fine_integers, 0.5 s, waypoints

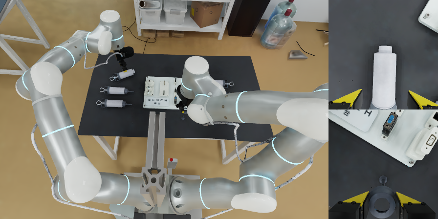R 433 -105 114, 0 0 -100, 50 -86 0, 32. L 748 301 91, -1 0 -100, -88 -47 0, 58. Camera -95 20 1034, 49 0 -87, 4 -100 3
43329,-10532,11420,-30294,-8196,49,3165,74763,30141,9065,-26966,16116,121,5777

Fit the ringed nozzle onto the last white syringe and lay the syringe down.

41952,-11184,10620,-30298,-8254,78,2022,74848,30130,9143,-26960,16099,92,5844
